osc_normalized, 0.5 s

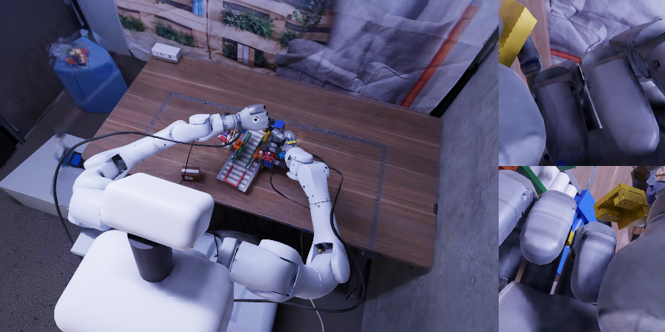R 596 -29 186, 25 96 -15, -47 26 84, 39, tips -53 -139 240, -48 -187 241, -19 -136 143, 4 -133 146, 21 -137 140. L 620 -15 195, 82 9 -57, 42 -77 48, 10, tips -76 156 213, -76 175 214, -35 142 113, -14 142 110, 7 145 107. Camera -170 -242 1221, 48 18 -86, 34 -94 0

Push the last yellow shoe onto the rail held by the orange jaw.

[-0.070, -0.088, -0.016, 0.000, 0.000, 0.000, 0.14, 0.000, 0.000, 0.000, 0.000, 0.000, 0.000, 0.000, 0.000, 0.000, 0.000, 0.000, 0.000, 0.000, 0.000, 0.000, 0.000, 0.006, -0.005, 0.004, 0.001, 0.002, 1.00, 0.000, 0.000, 0.000, 0.000, 0.000, 0.000, 0.000, 0.000, 0.000, 0.000, 0.000, 0.000, 0.000, 0.000, 0.000]
